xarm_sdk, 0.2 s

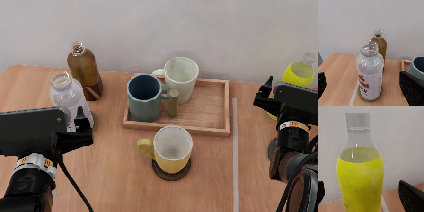R 453 -246 134, 96 -19 -21, -20 -98 0, 100. L 268 229 206, 88 24 -41, 26 -97 0, 99. Camera 2 -6 703, 54 8 -84, 14 -99 0
right.set_servo_cartesian([453.2, -245.9, 133.9, -179.5, -77.9, -11.9])
right.set_gripper_position(850)
left.set_servo_cartesian([268.0, 229.0, 206.2, 179.6, -66.0, 15.5])
left.set_gripper_position(846)

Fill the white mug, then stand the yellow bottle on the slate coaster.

right.set_servo_cartesian([471.7, -247.9, 125.9, -179.3, -77.3, -12.0])
left.set_servo_cartesian([268.0, 229.0, 206.2, 179.6, -66.0, 15.4])
left.set_gripper_position(850)
